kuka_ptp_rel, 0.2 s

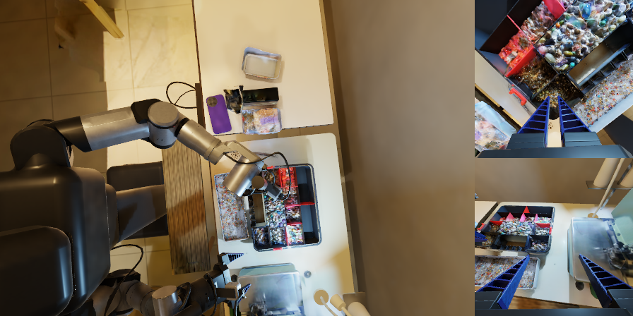R joints -10 -7 -8 -137 -14 86 -93, 438 -231 162, 80 10 -59, 11 -99 -1, 103. L joints -71 27 -47 -60 58 78 90, 515 70 66, 21 -16 -96, -67 -75 -2, 19. Camera 446 110 1039, 0 5 -100, 99 -10 0

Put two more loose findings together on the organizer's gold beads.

L: PTP_REL {A1 -0.02, A2 3.04, A3 0.62, A4 -5.14, A5 0.97, A6 4.29, A7 -2.63}
L: GRIP(20.5)
